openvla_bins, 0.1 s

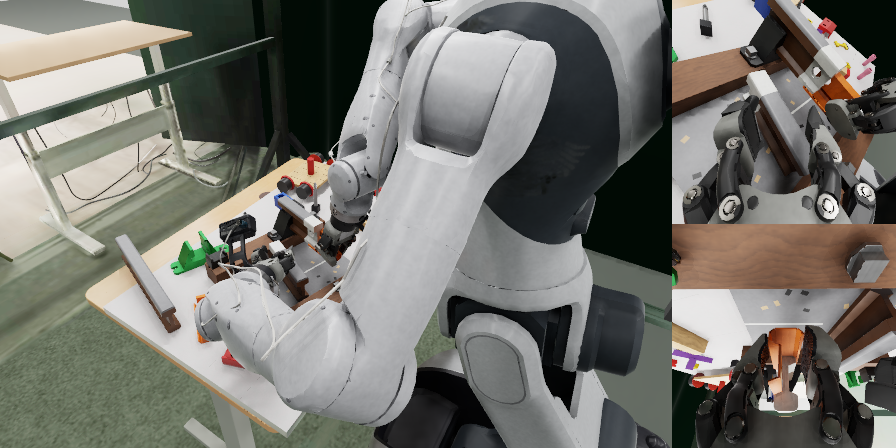R -6 69 957, -19 66 73, -75 38 -54, 34. L -118 66 907, 17 -31 94, 91 -31 -27, 45. Camera 698, 0 -80 -60

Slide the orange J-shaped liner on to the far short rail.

128 128 128 128 128 128 0 128 128 128 128 128 128 96
